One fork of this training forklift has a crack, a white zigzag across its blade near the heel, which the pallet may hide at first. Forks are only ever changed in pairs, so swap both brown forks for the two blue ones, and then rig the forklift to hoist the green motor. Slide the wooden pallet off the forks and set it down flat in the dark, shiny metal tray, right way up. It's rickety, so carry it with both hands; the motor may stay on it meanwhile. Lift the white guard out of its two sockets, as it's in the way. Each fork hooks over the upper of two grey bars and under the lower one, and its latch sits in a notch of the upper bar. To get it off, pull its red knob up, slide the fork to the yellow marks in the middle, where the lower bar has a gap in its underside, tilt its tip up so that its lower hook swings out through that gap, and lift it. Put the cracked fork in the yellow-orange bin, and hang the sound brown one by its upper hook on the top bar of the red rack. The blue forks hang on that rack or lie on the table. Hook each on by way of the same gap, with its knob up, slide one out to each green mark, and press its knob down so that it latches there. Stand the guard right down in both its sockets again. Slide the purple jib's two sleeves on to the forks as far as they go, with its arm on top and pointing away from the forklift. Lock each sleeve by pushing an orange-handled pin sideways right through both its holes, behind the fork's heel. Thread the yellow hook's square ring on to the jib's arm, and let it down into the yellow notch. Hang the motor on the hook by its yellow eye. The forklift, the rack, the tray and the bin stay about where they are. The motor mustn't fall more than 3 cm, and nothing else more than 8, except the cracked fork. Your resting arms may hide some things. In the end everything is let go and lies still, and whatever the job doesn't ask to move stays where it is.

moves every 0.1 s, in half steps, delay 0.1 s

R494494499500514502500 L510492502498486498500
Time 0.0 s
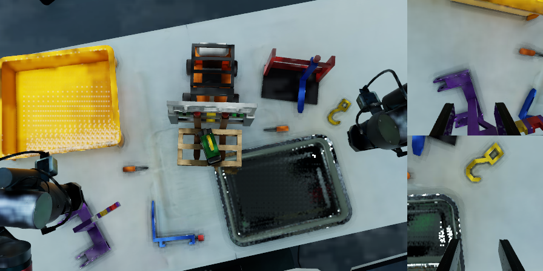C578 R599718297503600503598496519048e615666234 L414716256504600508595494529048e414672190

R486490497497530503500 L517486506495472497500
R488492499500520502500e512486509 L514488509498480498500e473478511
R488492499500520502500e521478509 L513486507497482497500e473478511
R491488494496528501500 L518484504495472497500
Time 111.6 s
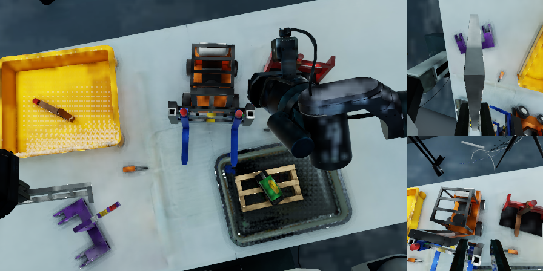C578 R527674322476576560597517517027e602603281 L410669258523595477476529593010e391603209

R473532560512474509500e503530505
R480534557513472505500e503530503
R487540550516470501500e503532503
R495546544516466499500e504532501
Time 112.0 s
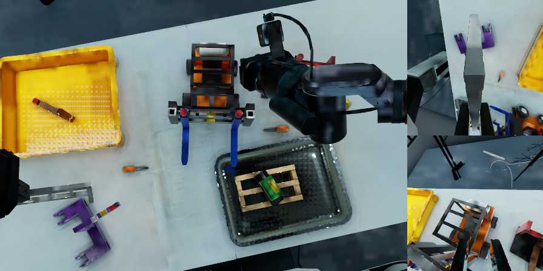C578 R521679334459567561590520539027e603609281 L410669258523595477476529593010e391603209

R505554534515464495500e506532499
R515560524516462491500e507534497
R524570511515460487500e507534497
R535578499512458484500e507534495
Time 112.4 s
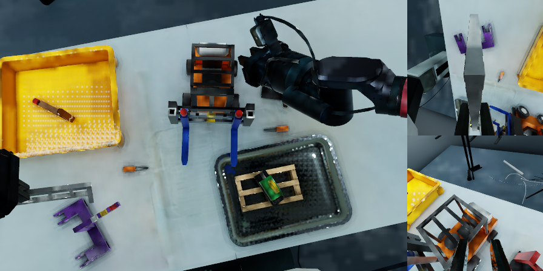C578 R521690341444562555575509566027e604615281 L410669258523595477476529593010e391603209

R542584484508456481500e507534495
R551590472506458481500e508532493
R559592462504458480500e508532493
R567592453501458478500e506528493
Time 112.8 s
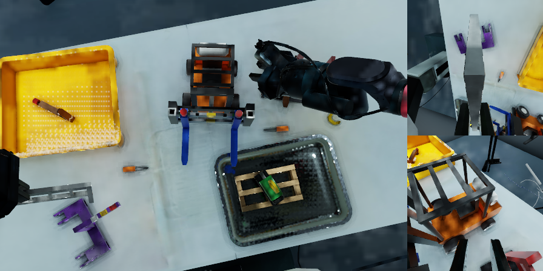C578 R530706337436566539549496587027e606622280 L410669258523595477476529593010e391603209

R573588446497460477500e506528491
R576582441494462478500e508528490
R576574439492464480500e506524491
R574566440492468482500e506522493
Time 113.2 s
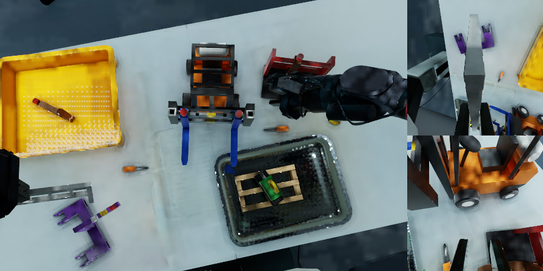C578 R545723325438577518519492598027e608627278 L410669258523595477476529593010e391603209

R570558441491472484500e506520493
R562546448490476488500e504516493
R552536458492482490500e503514495
R539526470494488491500e503510497
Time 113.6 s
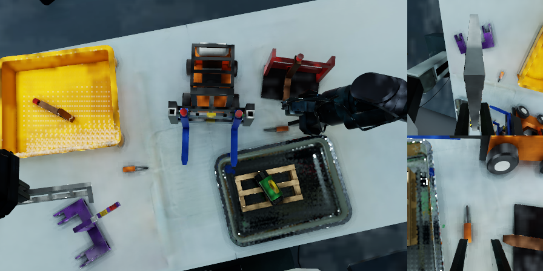C578 R558734314444583501498497600027e608631277 L410669258523595477476529593010e391603209

R523516480495492495500e500506498
R510506492e500504500
R503504497
R503504497
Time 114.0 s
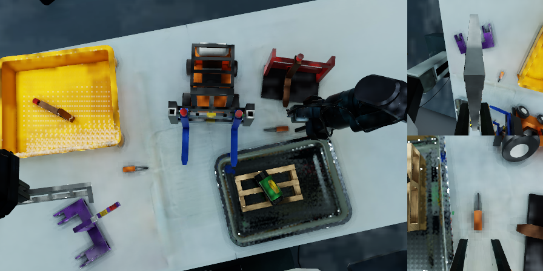C578 R562736311447585497493500600027e609632276 L410669258523595477476529593010e391603209

R502504498
R502502498
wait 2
R490522498e489518504
R468560495500502500500e470550508
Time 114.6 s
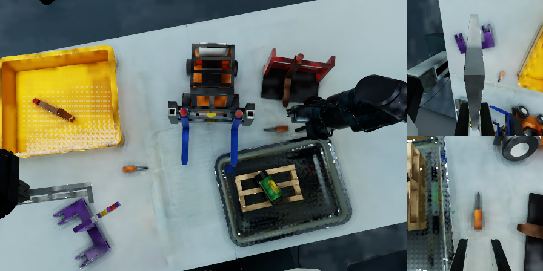C578 R562737311447585497493500600027e608633276 L410669258523595477476529593010e391603209

R462568494e464560505
R479538493e481532502
R498510500
hold
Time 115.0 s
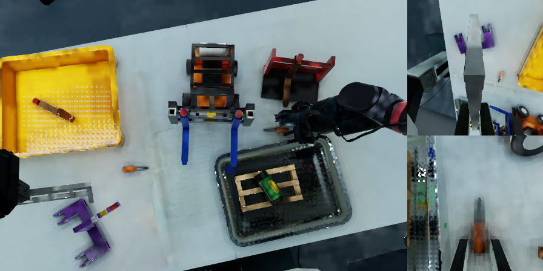C578 R557746310447585497494500600027e603640277 L410669258523595477476529593010e391603209

hold
hold
R500502500500500498473
R500500500500500498473
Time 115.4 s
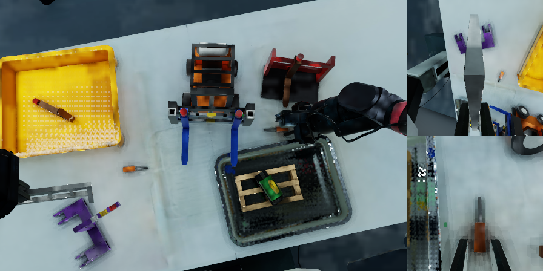C578 R557746310447585497494500600020e603640277 L410669258523595477476529593010e391603209

R498500500500500500487
R500500500500500500487
R502500500500500500487
R502486500
R502470500
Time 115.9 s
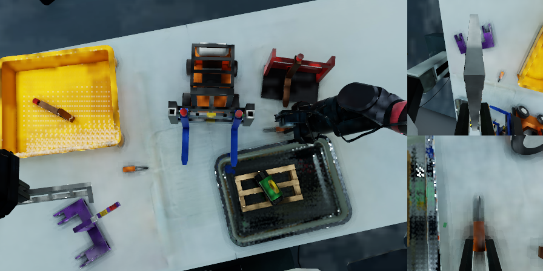C578 R557746310447585497494500600013e604639278 L410669258523595477476529593010e391603209

R508444502
R514426501
R511454504
R503488503
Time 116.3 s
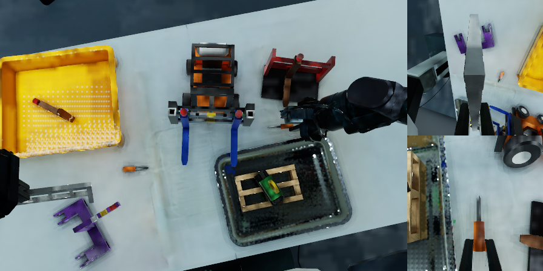C578 R558735310447585497494500600013e608630277 L410669258523595477476529593010e391603209

hold
hold
hold
R497504495e502504498
R488514489508498502490e508512491
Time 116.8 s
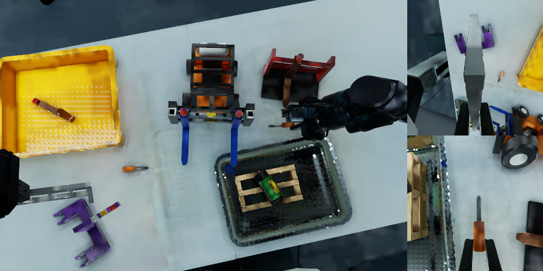C578 R559734310447585497494500600013e608630277 L410669258523595477476529593010e391603209

R476526479515494505490e514524483
R468532469521492507490e520534474
R459528471529494508490e524540464
R452516474534496511490e528542457
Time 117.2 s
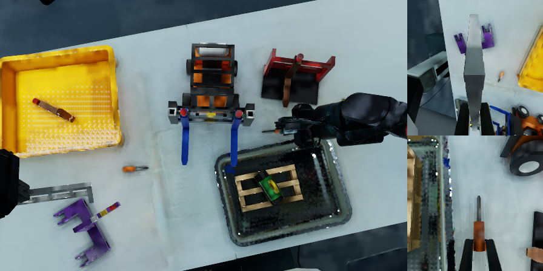C578 R553739307445583507490485598013e611635273 L410669258523595477476529593010e391603209

R454500484540500513490e531540451
R462482496543504511490e530534447
R472466504543508509490e530528447
R483454513543512509490e528522447
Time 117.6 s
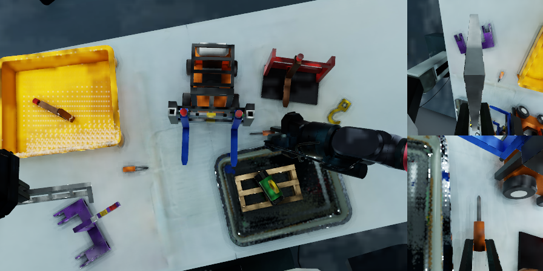C578 R545737306439572533492453588013e617642263 L410669258523595477476529593010e391603209

R493452515535514508490e522516454
R499458512528510504490e518510465
R503474507516506503490e511506478
R502492500506502501490e504504491
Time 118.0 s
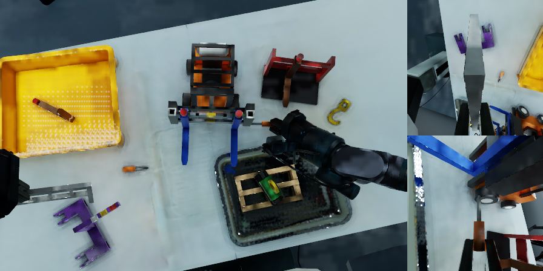C578 R544728309440559554501433574013e622645255 L410669258523595477476529593010e391603209

hold
hold
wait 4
L514502513502502498492e500506508
L548506551511506494492e501522533
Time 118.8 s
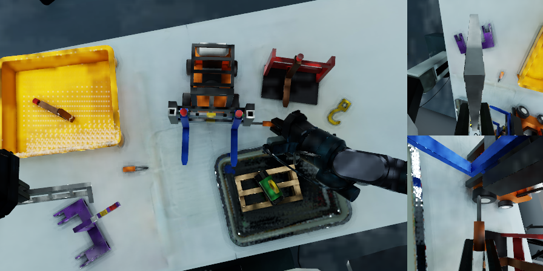C578 R544728309440558555501432573013e622645254 L410669258523595477476529593010e391604210

L596506596521512486492e506538567
L644496623527518479492e517546594
L677480628529520478492e533542611
L695462613529522478492e547532616
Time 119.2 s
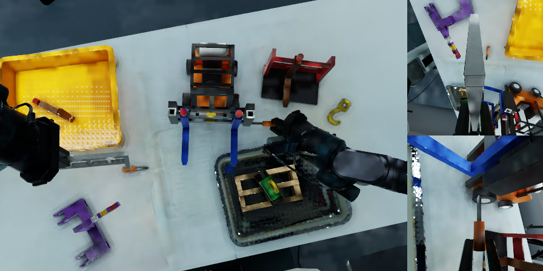C578 R544727309440558555501432573013e622645254 L433669278532594489486516598010e394611223

L688452587525522481492e557520606
L657454558520520484492e555510585
L600470530512514490492e538502551
L541488511505504497492e516500520
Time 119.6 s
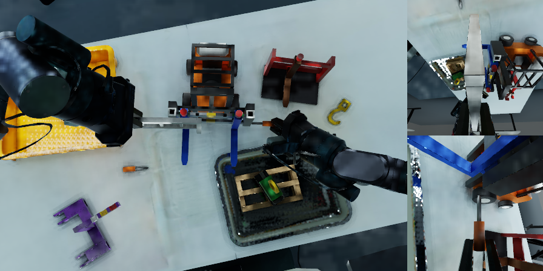C578 R544727309440558555501432573013e622645254 L469660294543590499502500600010e403615243

L507498504
hold
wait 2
L516506510e510506512
L550524535500500498492e536518540
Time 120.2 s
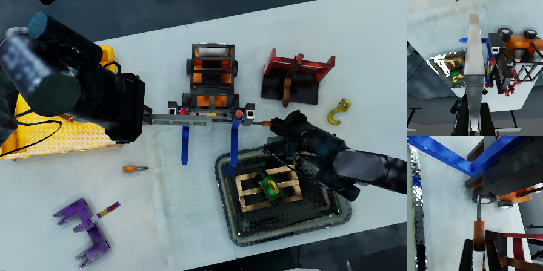C578 R544727309440558555501432573013e622645254 L470661295543590500502500600010e406615246

L590544556e567530568
L615554557e590534576
L614552543e591528564
L579536525e565516540
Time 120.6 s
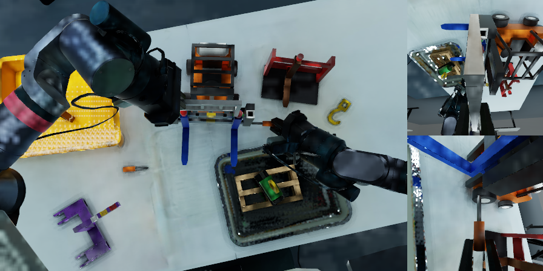C578 R544727309440558555501432573013e622645254 L491671307544590500501499600010e418621257

L533514509e529506516
L507502504
hold
hold
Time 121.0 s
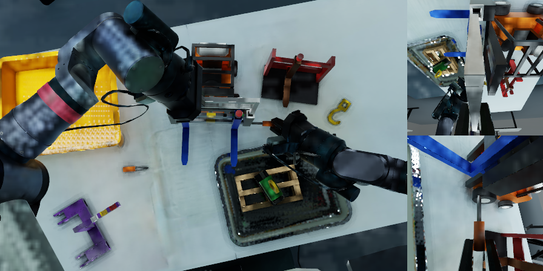C578 R544727309440558555501432573013e622645254 L495673308544590500502500600010e424622261

hold
L502506502500500502492
L501512504
L502514502
L503516503
L502512502
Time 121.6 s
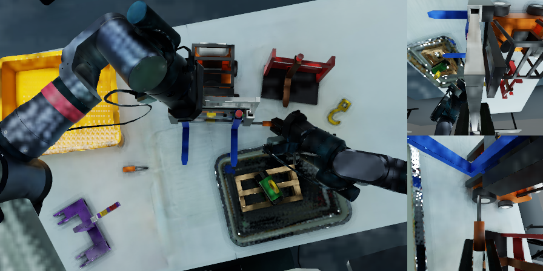C578 R544727309440558555501432573013e622645254 L496675309543590500502499600010e425623261

L500506500
L500508500
L500514498
L498512498
